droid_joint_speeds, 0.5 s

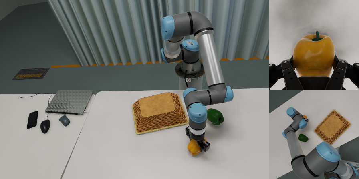R joints 133 -125 -90 -56 90 239, 578 358 30, 0 0 -100, 28 96 0, 71. Camera 1063 597 1039, -44 -56 -70, -63 75 -20

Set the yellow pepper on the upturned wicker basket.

[-0.02, 0.15, 0.08, -0.24, 0.00, -0.13, 0.65]
